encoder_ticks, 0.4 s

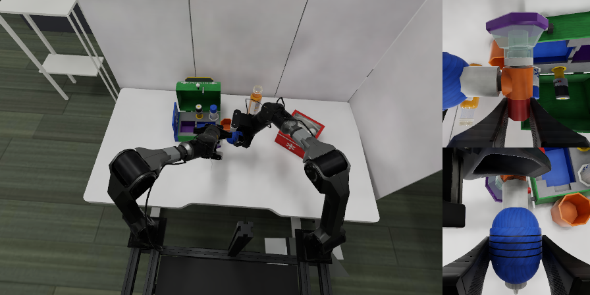R joints 29 118 -94 25 59 -66, 363 -2 136, 2 46 -89, 100 -8 -2, 56. L joints -43 98 -57 74 29 81, 387 91 155, 76 -7 -65, 7 100 -3, 22. Camera -136 40 961, 48 2 -88, 8 -100 2
2383,3396,976,2337,2715,1301,56,1562,3165,1399,2894,2383,2971,22

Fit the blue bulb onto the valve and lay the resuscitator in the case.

2385,3394,979,2343,2711,1298,15,1548,3168,1393,2887,2386,2974,0
